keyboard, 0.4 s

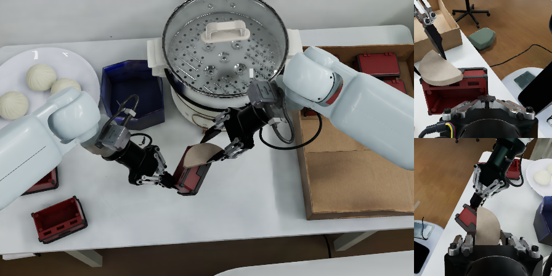R 0 903 354, -63 76 -18, -31 -3 95, 45. L -66 964 290, 62 74 -26, -43 4 -90, 3. Camera 1094, 0 92 39, 100 0 0

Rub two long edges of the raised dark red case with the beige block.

R> a21 f1 s44 x45 L> x3
